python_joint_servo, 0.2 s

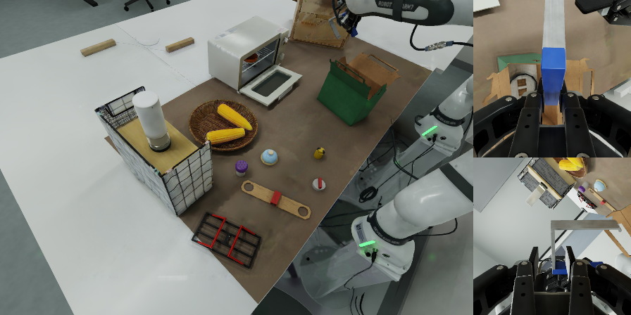R joints -10 13 16 -103 81 101 24, 596 -57 343, -4 99 -16, -74 -14 -66, 34. L joints -28 -1 0 -98 -30 110 -6, 508 10 335, 1 -50 -87, -23 -85 48, 17. Camera 241 956 716, 35 -45 -82, -73 -68 6
right.servo_j([-0.166, 0.228, 0.275, -1.793, 1.408, 1.755, 0.422])
right.gripper.move(0.034)
left.servo_j([-0.494, -0.014, 0.001, -1.718, -0.519, 1.926, -0.101])
left.gripper.move(0.017)

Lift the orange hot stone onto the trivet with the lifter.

right.servo_j([-0.192, 0.141, 0.244, -1.834, 1.307, 1.737, 0.492])
left.gripper.move(0.000)
